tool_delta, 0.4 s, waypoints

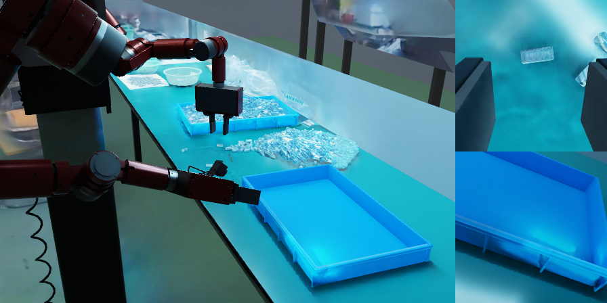R 27 430 798, 86 37 34, 46 -31 -83, 78. L -28 522 1417, 0 100 0, 92 0 -38, 36. Camera 584, 0 39 92, 100 0 0

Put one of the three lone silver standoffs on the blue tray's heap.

R500500500500500500499 L504500526500500487493
